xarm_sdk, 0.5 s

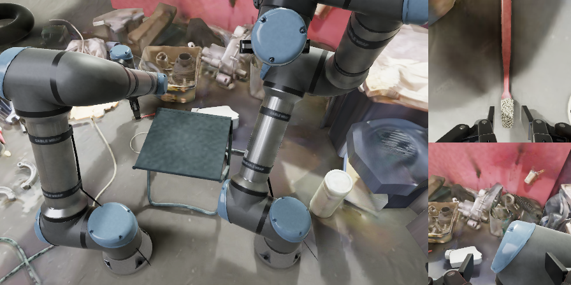R 271 -177 561, 79 -21 -58, -18 -98 11, 88. L 583 277 29, -1 0 -100, -96 -29 1, 38. Camera -341 -3 971, 63 -4 -78, -4 -100 2
right.set_servo_cartesian([270.7, -176.8, 561.0, 169.4, -53.8, -1.7])
right.set_gripper_position(850)
left.set_servo_cartesian([583.3, 277.3, 29.3, 179.7, 0.1, -73.0])
left.set_gripper_position(365)

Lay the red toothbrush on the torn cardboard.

left.set_servo_cartesian([583.9, 277.4, 22.0, 179.7, 0.1, -72.9])
left.set_gripper_position(368)
